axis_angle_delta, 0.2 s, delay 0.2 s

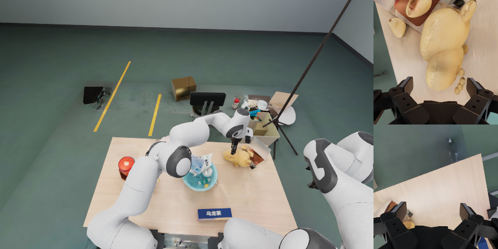R 270 -566 310, 0 0 -100, -95 32 0, 85. L 533 -284 112, -9 -6 -99, -97 21 8, 85. Camera -44 24 1064, 63 1 -78, 4 -100 2

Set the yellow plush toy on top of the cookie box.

right position: 0.0 0.0 0.0
left position: -0.2 0.2 0.0; rotation: 0.78 0.39 0.49 0.2; gripper: 8.5
